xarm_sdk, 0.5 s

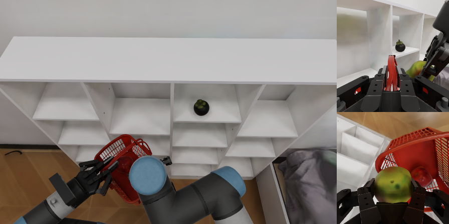R 379 67 266, 36 7 -93, -40 91 -9, 53. L 378 190 302, 71 -70 -6, -70 -71 0, 15. Camera 142 3 971, 55 1 -84, 1 -100 0
right.set_servo_cartesian([378.6, 67.0, 265.9, -174.5, 21.0, -154.6])
right.set_gripper_position(529)
left.set_servo_cartesian([378.0, 189.5, 301.7, 175.8, -86.6, -40.7])
left.set_gripper_position(149)

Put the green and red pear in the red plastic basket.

right.set_servo_cartesian([370.8, 99.5, 163.0, -170.4, 8.7, -158.0])
right.set_gripper_position(128)
left.set_servo_cartesian([378.1, 189.5, 301.5, 175.7, -86.6, -40.5])
left.set_gripper_position(0)
